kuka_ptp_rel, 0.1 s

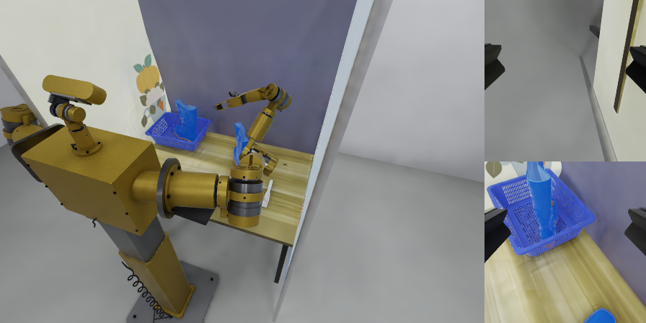R joints -37 84 117 -93 40 114 -45, 602 -115 357, 40 76 -52, 88 -47 -1, 89. L joints 21 45 -57 -112 -91 135 -75, 344 487 164, -2 0 -100, 0 -100 0, 91. Camera -390 -581 995, 68 24 -69, 33 -94 0

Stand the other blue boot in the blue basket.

R: PTP_REL {A1 -1.28, A2 -1.02, A3 2.03, A4 -4.20, A5 -0.12, A6 3.79, A7 1.31}
R: GRIP(91.0)
